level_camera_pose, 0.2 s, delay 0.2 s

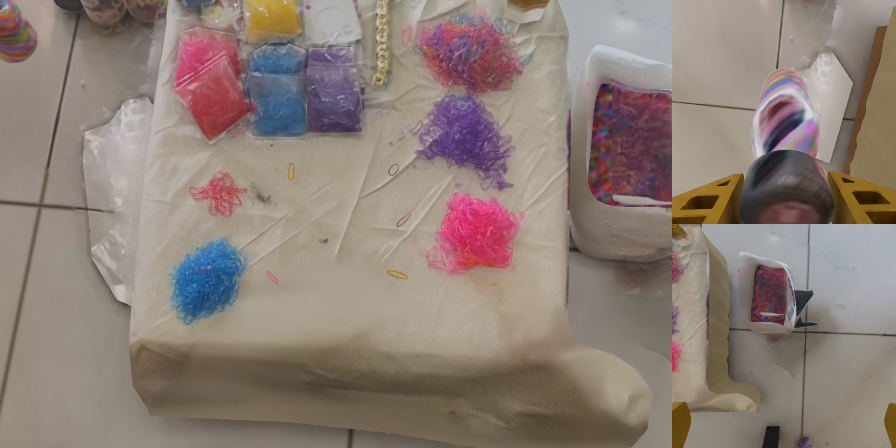R 371 564 252, 2 90 43, 100 1 -6, 93. L -340 747 467, -1 100 7, 100 1 4, 38. Camera 1080, -1 95 31, 100 1 0
R593641313502590543600501494093 L415687367499600507600501504038

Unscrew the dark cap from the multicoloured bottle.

R591642314500589545600502497093 L443669350503599516588505453000
